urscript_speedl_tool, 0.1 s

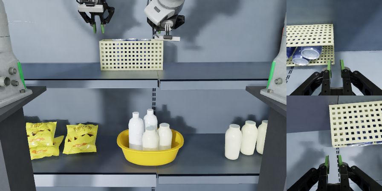R 78 29 963, -3 50 86, -100 -3 -2, 25. L -177 26 987, -3 89 45, -100 -2 -3, 25. Camera 565, 0 29 96, 100 0 0

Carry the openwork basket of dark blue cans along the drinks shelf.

speedl(in_tool([0.000, 0.000, 0.000, 0.00, 0.00, 0.00]), a=5) # right
rq_move(182) # right
speedl(in_tool([0.000, 0.000, 0.000, 0.00, 0.00, -0.03]), a=5) # left
rq_move(182) # left
